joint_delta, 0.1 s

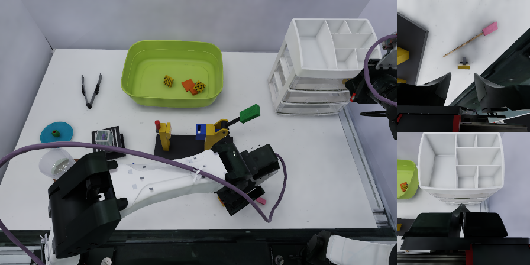R joints -22 80 62 -7 -21 -9, 410 -418 235, 92 0 -40, 0 -100 0, 0. L joints -68 120 93 -49 -2 -7, 162 -86 56, 12 -21 -97, -87 -50 0, 64. Camera -3 6 704, 49 -3 -87, -1 -100 3

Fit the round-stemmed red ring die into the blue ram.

R492488490473491490500 L496529491529500505499
